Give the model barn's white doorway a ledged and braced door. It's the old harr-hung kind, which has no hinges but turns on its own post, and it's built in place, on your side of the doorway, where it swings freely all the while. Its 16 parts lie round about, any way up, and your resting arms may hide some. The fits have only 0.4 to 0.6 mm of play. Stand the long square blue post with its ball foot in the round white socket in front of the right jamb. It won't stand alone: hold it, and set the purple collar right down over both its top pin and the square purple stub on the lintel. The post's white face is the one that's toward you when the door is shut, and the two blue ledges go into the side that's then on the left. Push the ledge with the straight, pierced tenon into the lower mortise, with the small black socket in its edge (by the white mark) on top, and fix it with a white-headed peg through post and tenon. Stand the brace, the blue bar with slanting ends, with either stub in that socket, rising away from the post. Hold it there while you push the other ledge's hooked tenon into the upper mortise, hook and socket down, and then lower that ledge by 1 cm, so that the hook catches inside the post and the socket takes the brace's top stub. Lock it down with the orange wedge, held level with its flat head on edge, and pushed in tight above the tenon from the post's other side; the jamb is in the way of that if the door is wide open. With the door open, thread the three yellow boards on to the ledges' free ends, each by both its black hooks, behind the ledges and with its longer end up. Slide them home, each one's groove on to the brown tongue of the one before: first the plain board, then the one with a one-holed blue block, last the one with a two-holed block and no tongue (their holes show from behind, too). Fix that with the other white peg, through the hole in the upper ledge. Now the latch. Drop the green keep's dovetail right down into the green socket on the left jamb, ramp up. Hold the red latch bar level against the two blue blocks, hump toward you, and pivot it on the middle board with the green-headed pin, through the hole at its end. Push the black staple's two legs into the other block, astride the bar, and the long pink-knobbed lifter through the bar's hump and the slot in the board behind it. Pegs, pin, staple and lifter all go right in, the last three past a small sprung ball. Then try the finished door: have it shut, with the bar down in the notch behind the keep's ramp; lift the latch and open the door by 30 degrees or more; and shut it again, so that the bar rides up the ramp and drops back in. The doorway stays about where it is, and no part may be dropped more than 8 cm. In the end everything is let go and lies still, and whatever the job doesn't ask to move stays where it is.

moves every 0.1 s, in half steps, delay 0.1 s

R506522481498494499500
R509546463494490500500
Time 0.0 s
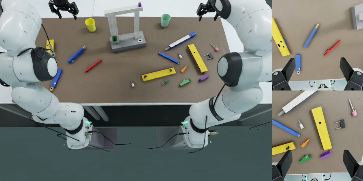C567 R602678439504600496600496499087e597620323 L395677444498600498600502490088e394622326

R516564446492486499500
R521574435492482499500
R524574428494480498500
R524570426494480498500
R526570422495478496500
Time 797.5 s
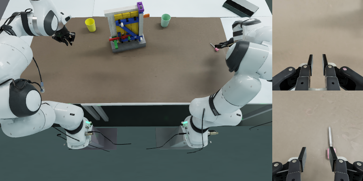C567 R650739445470581551590506543043e609624333 L390702419499600510600500507022e388620293

R536520522502496490500
R536520522502494490500
R538520522502494490500
R532518522501496492500
R528516522500496494500
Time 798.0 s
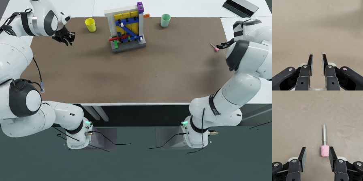C567 R654740445473582551590502544043e610624334 L390702419499600510600500507022e388620293

R521516522500498494500
R519514523500498494500
R517514522500498494500
R517514522
R513514521
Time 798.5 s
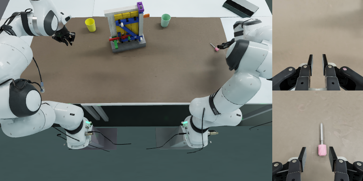C567 R655741446474582551590501544043e610625335 L390702419499600510600500507022e388620293

R508512516
R504508510
R500502506
R497496501
R496492498
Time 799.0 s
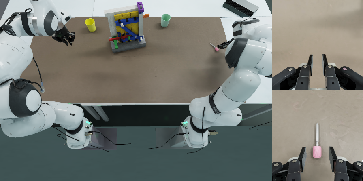C567 R657743449475583550589500546043e611626338 L390702419499600510600500507022e388620293

R497492497
R497492497
R495494496
R495494496
R495494496
R495494496
R495494496
R495496496
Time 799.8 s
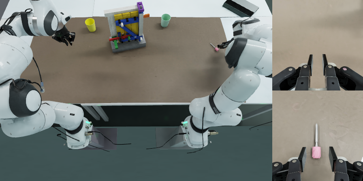C567 R657743449475582551589499545043e611626338 L390702419499600510600500507022e388620293

R496498494
R494500493
R496502494
R495502496
hold
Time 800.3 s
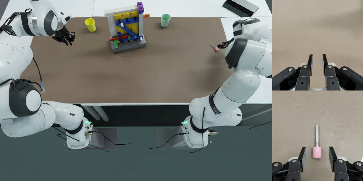C567 R657742448475582551589500545043e611626338 L390702419499600510600500507022e388620293

hold
hold
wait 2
R502522501
R501540503
R502552501
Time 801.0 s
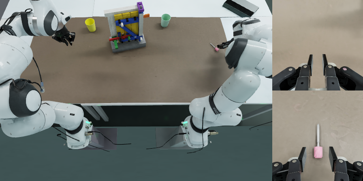C567 R656743448474582552589500545043e611626338 L390702419499600510600500507022e388620293

R505560504
R510560508
R511554511
R512548512
R512540512
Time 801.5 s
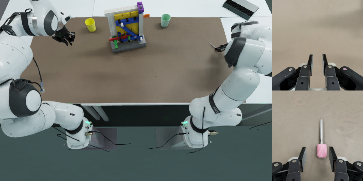C567 R654750447474582551589500546043e611627340 L390702419499600510600500507022e388620293

R514536514
R514536514
R514536514
R515532515
R515526515
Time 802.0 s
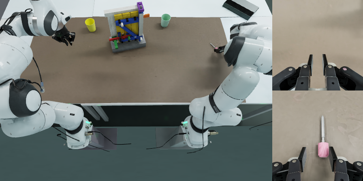C567 R654753446474582551589500546043e612628342 L390702419499600510600500507022e388620293

R515522515
R517518516
R517518516
R517518516
R515516517
R512514514
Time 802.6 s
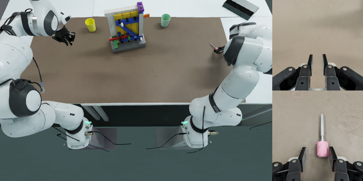C567 R655755447474582551589500545043e612629344 L390702419499600510600500507022e388620293

R509508510
R505502504
R502496501
R498492499
R497492497
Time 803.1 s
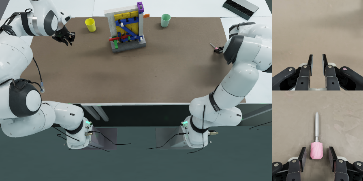C567 R657757449475582551589500545043e613631346 L390702419499600510600500507022e388620293

R495494496
R495494496
R495494496
R495494496
R495494496
R495494496
R495496496499498502460
R496496494499498502460
R496498494499498502460
R494500493499498502474
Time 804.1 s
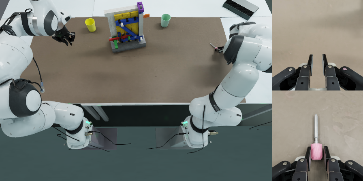C567 R657756449475582551589499545020e613631346 L390702419499600510600500507022e388620293

R494502493499498502479
R497502492499500502479
R498500495500500500479
R500500496
hold
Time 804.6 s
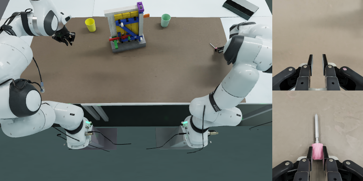C567 R656756448474582551589500545020e613630345 L390702419499600510600500507022e388620293

hold
hold
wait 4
R502470501
R502442501
R496414500499500502490
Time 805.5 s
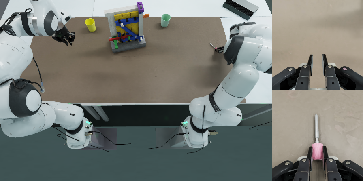C567 R656754449474582552589499546020e612629343 L390702419499600510600500507022e388620293

R489400495
R457416489493504512490
R428438481490506518490
R407462474486506522490
R421484476486504518490
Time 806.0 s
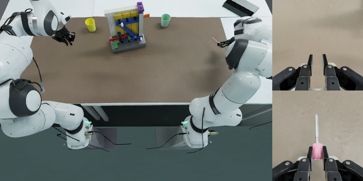C567 R650738448469579552589505545020e610625335 L390702419499600510600500507022e388620293

R421488476486504518490
R419486477486506518490
R410482478484506522490
R423484481487506516490
R422480480487506516490
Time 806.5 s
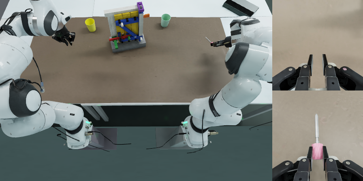C567 R635735445460577549588519543020e607622329 L390702419499600510600500507022e388620293

R418480479488506519490
R406478476486506522490
R424482479488506519490
R421482482488508519490
R416482483489508521490
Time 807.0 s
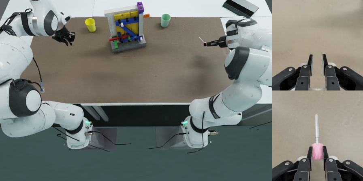C567 R621732442452575546586530541020e604621323 L390702419499600510600500507022e388620293

R403482484489510526490
R418484488492508520490
R417486487491508522490
R413486486490510524490
R404486486489510526490
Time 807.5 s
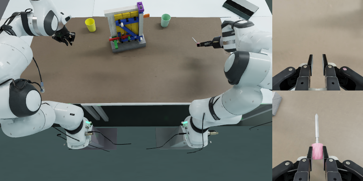C567 R606730439443570544582543538020e602620319 L390702419499600510600500507022e388620293

R420490489490510520490
R418490488489510521490
R413490486488510523490
R403490484487510525490
R421492487490508520490
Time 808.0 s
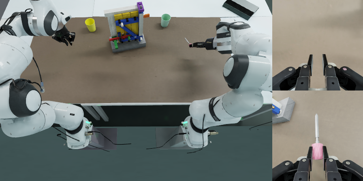C567 R592729436436564543577553535020e601619317 L390702419499600510600500507022e388620293

R418490488489508521490
R415488486488508523490
R405488484487510525490
R421490487490508520490
R417492485489508521490
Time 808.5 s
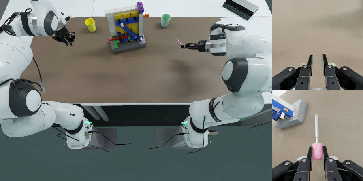C567 R576729433429557542570565530020e599619315 L390702419499600510600500507022e388620293

R413490486488508523490
R403490484487508525490
R421490487487508521490
R417490485487508521490
R415488486488508523490
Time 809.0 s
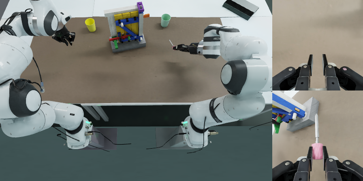C567 R561728430424549542562574526020e598619314 L390702419499600510600500507022e388620293

R403488484487508525490
R420490484489506521490
R418492483487504521490
R415490486488506523490
R404490486487506525490
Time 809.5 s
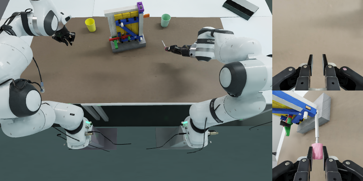C567 R548727428419541542553582522020e596619314 L390702419499600510600500507022e388620293

R418494488487504521490
R417498487487504521490
R414498488486504522490
R403502488486506524490
R417506491487504521490
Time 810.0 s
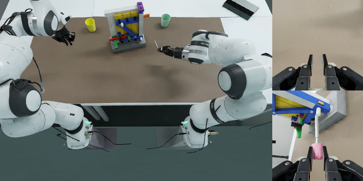C567 R531724424415531544541590517020e594619315 L390702419499600510600500507022e388620293

R412510492487502521490
R410510493488502523490
R399512493487504525490
R415514495490502520490
R412516494490502520490
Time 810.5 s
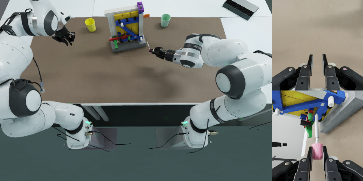C567 R518723421413522544530595511020e592619316 L390702419499600510600500507022e388620293

R408512498492502520490
R397510498490502524490
R409512501492500518490
R406512502490500520490
R401512504492502520490
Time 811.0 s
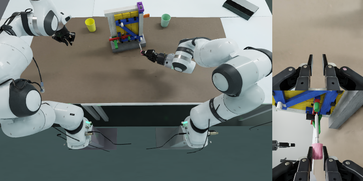C567 R503723417412513545517598507020e589620321 L390702419499600510600500507022e388620293

R388510503490504524490
R403514503492502518490
R405516515490500518490
R414514529491502516490
R417512537491502516490
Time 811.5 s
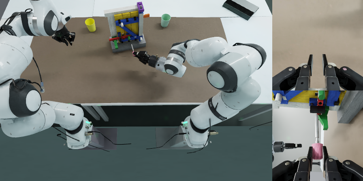C567 R491722416412505547507600504020e585622326 L390702419499600510600500507022e388620293

R425514534493502512490
R440518536494500508490
R453518539495500507490
R462516540496500505490
R467514538
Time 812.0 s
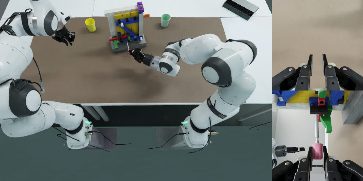C567 R483722420412501547502600502020e582625333 L390702419499600510600500507022e388620293

R471514538
R474516537
R475518535
R474520532
R476520527
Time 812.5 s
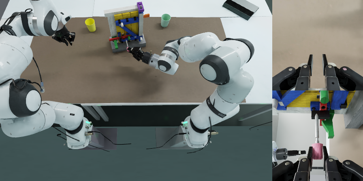C567 R482721424412499548500600502020e581626336 L390702419499600510600500507022e388620293

R476520520
R478520517
R479520515
R479520513
R479520513
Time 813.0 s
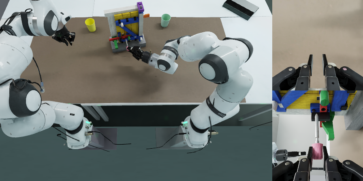C567 R481721425412499548500600502020e581627337 L390702419499600510600500507022e388620293

R480518511
R484516506
R487510501
R493502497
R498496495
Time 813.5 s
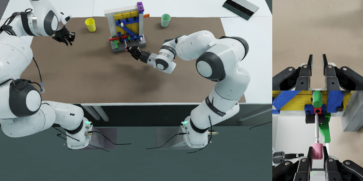C567 R478725428412500548500600500020e579628340 L390702419499600510600500507022e388620293

R502492494
R504492495
R506494496
R506492496
R506492496
